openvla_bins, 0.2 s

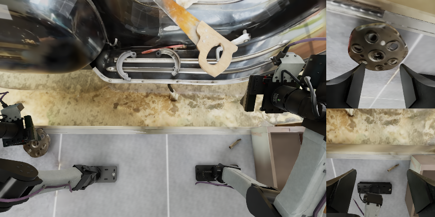R 297 -26 529, -5 -30 95, 100 -1 5, 87. L -561 132 710, -3 17 99, 97 -24 7, 59. Camera 824, 4 -19 -98

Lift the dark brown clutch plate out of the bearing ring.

128 128 128 128 128 128 255 128 128 129 128 128 128 168
